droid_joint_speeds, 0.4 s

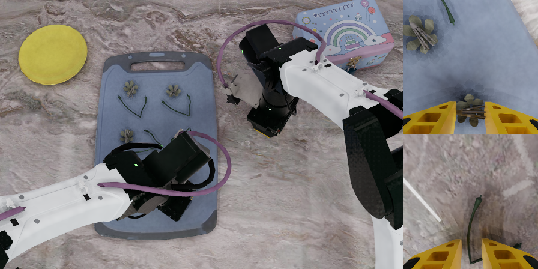R joints 26 123 87 -54 0 -32, 358 -126 13, 1 0 -100, 85 -52 0, 17. L joints -52 94 51 -32 -5 -17, 211 59 36, 22 -15 -96, -56 -83 0, 24. Camera -1 -10 871, 36 2 -93, 1 -100 -2

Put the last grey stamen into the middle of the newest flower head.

[0.00, -0.01, -0.01, 0.00, 0.00, 0.00, 0.83, 0.00, 0.00, 0.00, 0.00, 0.00, 0.00, 0.60]
